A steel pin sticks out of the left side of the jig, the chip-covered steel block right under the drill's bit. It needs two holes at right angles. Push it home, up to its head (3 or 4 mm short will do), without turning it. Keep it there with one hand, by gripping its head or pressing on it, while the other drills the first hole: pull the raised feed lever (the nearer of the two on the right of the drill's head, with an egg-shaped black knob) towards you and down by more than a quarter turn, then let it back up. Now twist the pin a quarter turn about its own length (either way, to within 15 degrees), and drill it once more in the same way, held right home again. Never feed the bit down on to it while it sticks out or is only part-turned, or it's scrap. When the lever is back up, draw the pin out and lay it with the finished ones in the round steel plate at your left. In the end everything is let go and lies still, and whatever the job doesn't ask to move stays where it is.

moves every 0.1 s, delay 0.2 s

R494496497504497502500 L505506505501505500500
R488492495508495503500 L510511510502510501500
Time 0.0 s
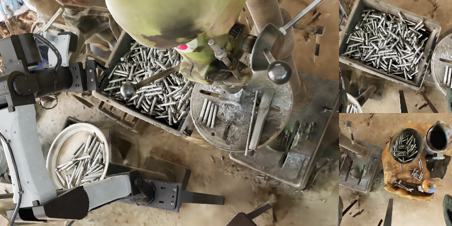C560 R547660315506588547599501486098 L371659338505587548599501487098

R478485491514491506500 L519520515504517502500
R470477487519488508500 L527525517505523502500
R475481490515489507500 L522517509503519501500
R472482492516488509500 L524516506504521501500
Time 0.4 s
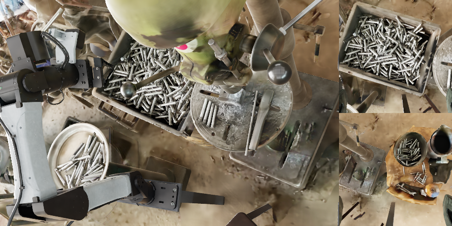C560 R545659314503586551599503489098 L372662342507586550598503482098

R470483493517486510500 L528518510507523501500
R465480490520484511500 L534526509507527502490
R461475488522483511500 L535528506507529502490
R459475487522482512492 L536527504509529502485
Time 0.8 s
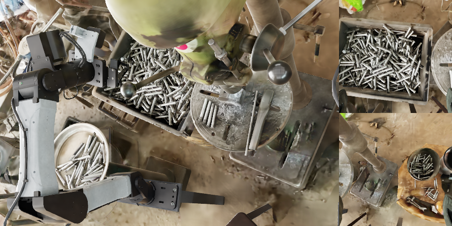C560 R537653310491574567599511502098 L380671348516584552592507461096

R459476488521482512492 L536527502510529502490
R460477489521481512492 L537527498509529502486
R460477488521481513500 L536527496509529502490
R461478488520482513494 L536527495510529502485
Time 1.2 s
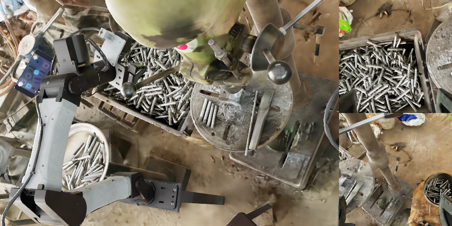C560 R527646307475555580597516520090 L389683351528580553578513439076

R461478487520482514500 L536528493511529502489
R462479487518482515494 L536528490511529502485
R461481485516481515495 L535528488511529502490
R462485487513481516493 L534528487512529502486
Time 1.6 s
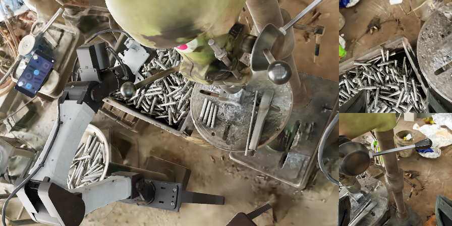C560 R519640305461533586592513536083 L398692352539576553562521424059

R463486487513481516495 L534530486511529502490
R466488488511482516494 L533533483511529502485
R469490490509483516500 L532535482511528502489
R472491493508484515500 L531535480511528502495
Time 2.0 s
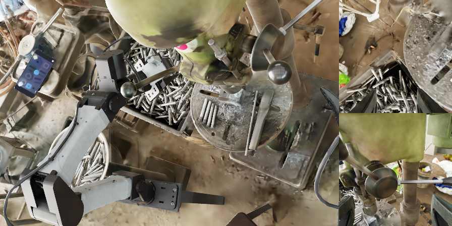C560 R507631303441502581581505559074 L409703350552569550537535414037

R475492496508484514500 L530534480511528502500
R480493499507486513500 L527532480510526502500
R484495503504489512500 L524529481509524501500
R488499507501491511500 L520524483508521501500
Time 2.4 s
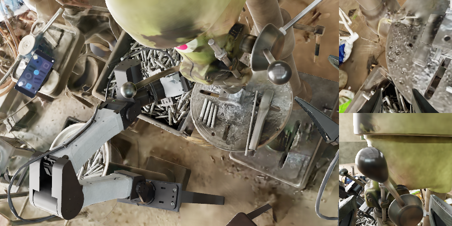C560 R497625300427479565567497574071 L417714347562564545514547413029

R491499508500493509500 L517520486507518500500
R494499507500495508500 L514516488506515500500
R495498506500496507500 L512513490505513500500
R496499505499496506500 L511511490504511499500
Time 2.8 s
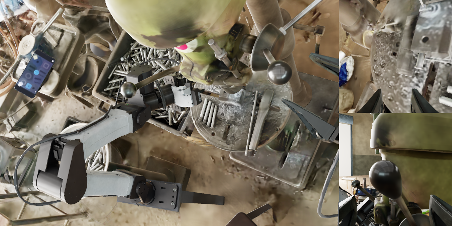C560 R493623300422468554558494581071 L422722344569561540499555417029

R497499505499497505500 L510510491503510499500
R497499504499497504500 L510510490502510499500
R496499503500497504500 L510509490502509499500
R496498503501497504500 L509509491503509499500
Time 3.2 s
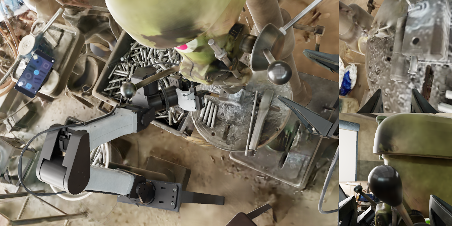C560 R491622301421463549555492583071 L424725344571559537493559420029

R497500503499498504500 L507507491501507499500
R499501503497499503500 L506505491500506499500
R500500501497499503500 L505502492500505499500
R500499501498499503500 L505502492500505499500
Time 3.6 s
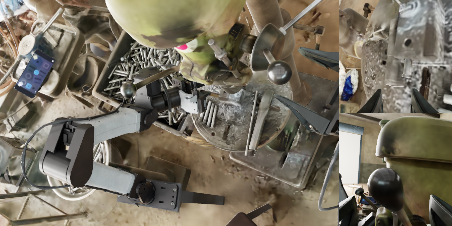C560 R490622302420461546553490584071 L425727344573559536489561422029

R500499501498500503500 L505502492500504499500
L505502493500504499500
L504501494499503499500
L502500497
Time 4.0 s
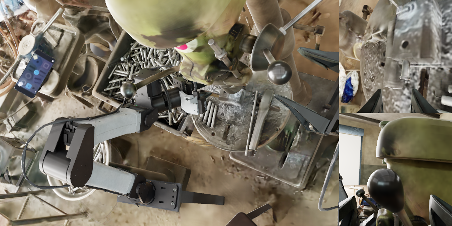C560 R490622302421460546553492585071 L426727343573559535488562422029

L501500498
hold
hold
hold
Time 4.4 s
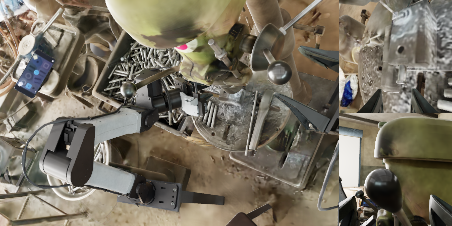C560 R490622302422459547553494584071 L426727342575558533486562422029

R497497499 L501505500501502500500
R494495499 L503509501503504501500
R493490498502500499495 L504509502505505501500
R494485497505501499495 L504506502506505500500
R496481496507502499500 L503503502505504500500
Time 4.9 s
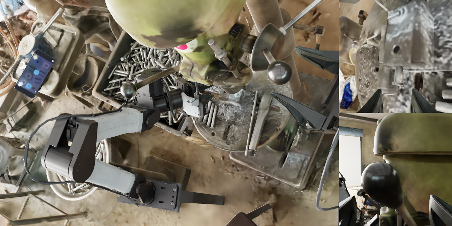C560 R489623303421461548552499585071 L427729342575558532485562423029

R497478494508502500495 L502503501504504500500
R497478494508502500495 L503502502505504500500
R497478495508502500493 L503500503505503500495
R498478495508502500495 L502500503505503500495
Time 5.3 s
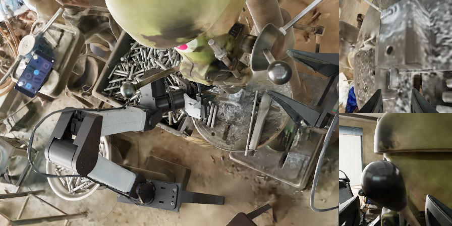C560 R486623304421463548552500586063 L428731342577556531481566427029

R499479495508502500493 L502499503504502500491
R499481495507502499495 L502499503503502500493
R500482495507501499500 L501498503
R501482494507501500500 L501497503
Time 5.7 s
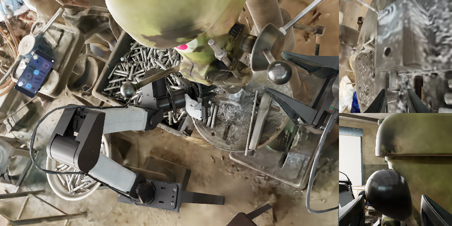C560 R485622304421462548552499585054 L429732342577555531479568430020

R501482494507501500500 L501497503
R501482494507501500500 L501497504
R501482494507501500500 L501498504
R501487495505501500500 L501498503
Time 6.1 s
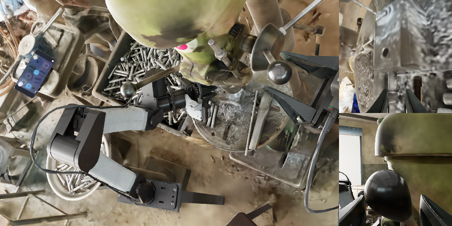C560 R485621304421462548552499585053 L429732342578555530478569431018

R500493497503500500500 L501498503
R500496498 L501498503
R500498499 L501498503
L501498502
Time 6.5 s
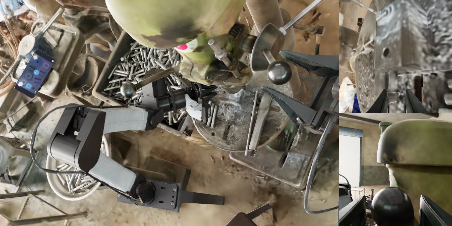C560 R485618302421460547553495585053 L429732342578555530478569431018

L500498502
L500498502
hold
hold
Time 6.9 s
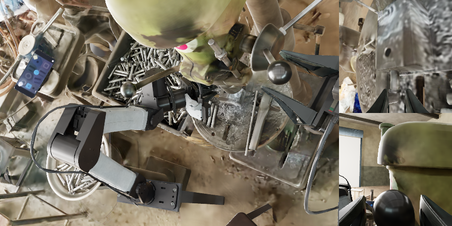C560 R485617302421459546553494585053 L429731343578555531478569431018

hold
hold
R500500500500500499477 L500500500500500500482
R500500499500500499477 L500500500500500500482
R500500499500500500490 L500500500500500500491
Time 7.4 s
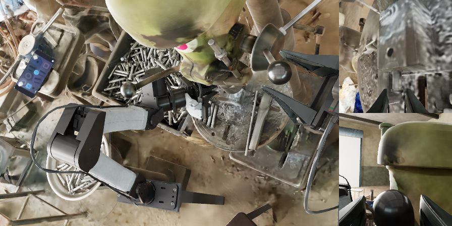C560 R485617302421459546553494585053 L429731343578555531478570432018

R499500498500500499495 L500500500500500500491
R499501498500499499495 L500500500500500500491
R499501499500499499495
R499501499500499499505 L501500499
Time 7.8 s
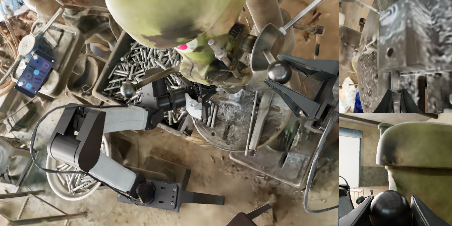C560 R486617303422459547553495584036 L429731343578555531478570432010

L503499498
L505499496
L507498495
L509498494
L509498494
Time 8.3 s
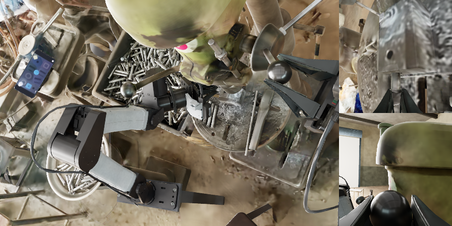C560 R486617303422459547554495584036 L430731343578555531478570432010

L507498494
L507497493
L507497493
L507496493
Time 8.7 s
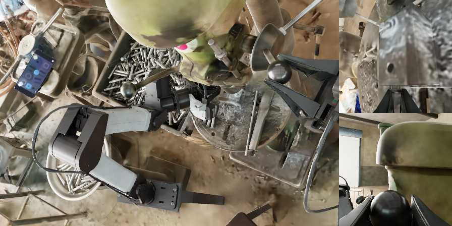C560 R486617303422459547554495584036 L432731342578555531477570432010

L506496493
L506496493
L506496493
L506496493
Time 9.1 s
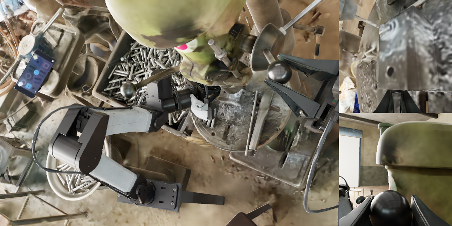C560 R486617303422459547554495584036 L433731342577556531478569431010

L506496493
L506496493
L506496493
L506496493
R495508489508500496500 L506496493
R490515480515500493500 L506496493
R485526475521500489500 L506496493
R484532472524500487500 L506496493
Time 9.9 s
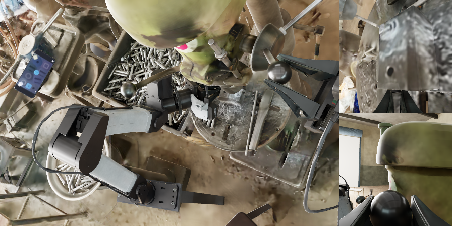C560 R485617303422460547554494584036 L433731342577556532478569431010

R484535473525500486500 L506496493
R484538474525500486500 L506496493
R485541477526500486500 L506496493
R486544478526500486500 L506496493
